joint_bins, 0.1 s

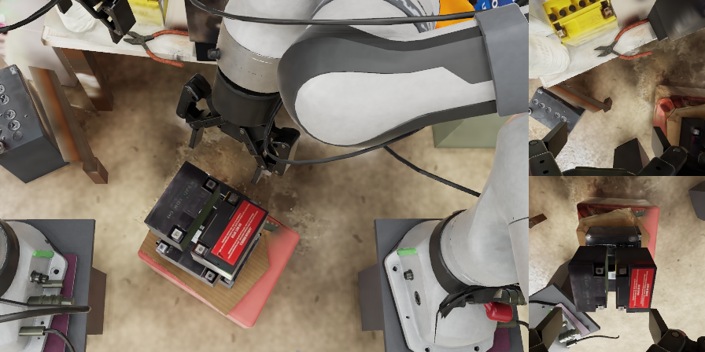R joints 92 -34 -30 -158 5 131 94, 104 6 584, -29 18 -94, -53 -85 1, 88. L joints -79 -41 56 -156 40 122 -24, 330 200 542, 0 0 -100, -53 -85 0, 88. Camera -108 6 1216, 29 -7 -95, -2 -100 7

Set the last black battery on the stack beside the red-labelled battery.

done
